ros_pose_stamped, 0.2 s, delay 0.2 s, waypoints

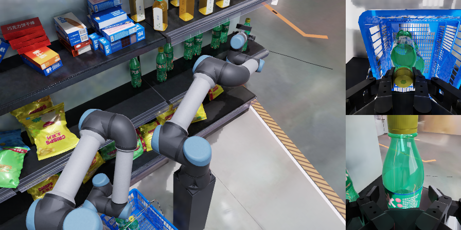R 554 -1134 758, 45 -81 -37, -87 -49 0, 85. L 221 83 276, -27 -5 -96, 14 -99 1, 28. Camera -455 218 1801, 53 -40 -75, -60 -80 0
right_pose: {position: {x: 0.5535, y: -1.1343, z: 0.7575}, orientation: {x: 0.714, y: -0.420, z: 0.483, w: 0.283}}
right_gripper: {position: 0.0849}
left_pose: {position: {x: 0.2210, y: 0.0827, z: 0.2756}, orientation: {x: 0.988, y: 0.071, z: -0.137, w: 0.014}}
left_gripper: {position: 0.0281}

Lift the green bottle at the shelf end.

right_pose: {position: {x: 0.5568, y: -1.1384, z: 0.7553}, orientation: {x: 0.714, y: -0.421, z: 0.483, w: 0.283}}
right_gripper: {position: 0.0450}
left_pose: {position: {x: 0.2187, y: 0.0856, z: 0.2452}, orientation: {x: 0.988, y: 0.071, z: -0.138, w: 0.011}}
left_gripper: {position: 0.0005}
